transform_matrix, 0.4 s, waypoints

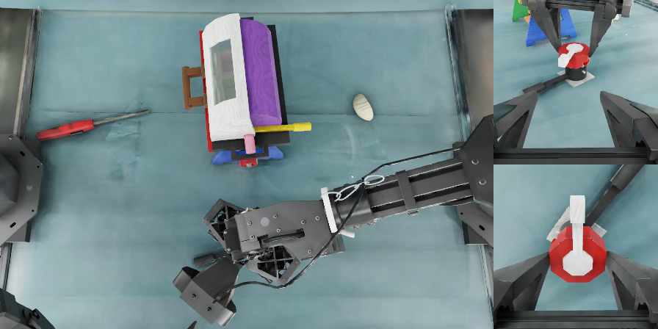R -99 -2 61, 0 1 -100, 62 79 1, 50. L -242 54 85, 93 -34 -12, -34 -94 1, 58. Camera -155 2 783, 26 0 -97, 1 -100 0
right matrix: -0.788 0.615 0.001 -0.099 0.615 0.788 0.015 -0.002 0.008 0.013 -1.000 0.061; gripper: 0.050
left matrix: 0.113 -0.341 0.933 -0.242 -0.031 -0.940 -0.340 0.054 0.993 0.010 -0.117 0.085; gripper: 0.058

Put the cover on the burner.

right matrix: -0.787 0.617 0.003 -0.099 0.617 0.787 -0.001 -0.004 -0.003 0.001 -1.000 0.058; gripper: 0.007
left matrix: 0.113 -0.341 0.933 -0.242 -0.030 -0.940 -0.340 0.054 0.993 0.011 -0.117 0.085; gripper: 0.060
